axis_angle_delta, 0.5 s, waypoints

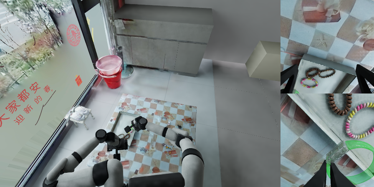R 483 50 72, 2 4 -100, 90 43 4, 6. L 309 196 148, 2 4 -100, -2 100 4, 90. Camera -87 42 1148, 67 -3 -74, -9 -100 -3

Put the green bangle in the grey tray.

right position: 1.6 6.3 -1.8; rotation: 0.25 -0.09 -0.96 2.4; gripper: 0.0
left gripper: 8.9
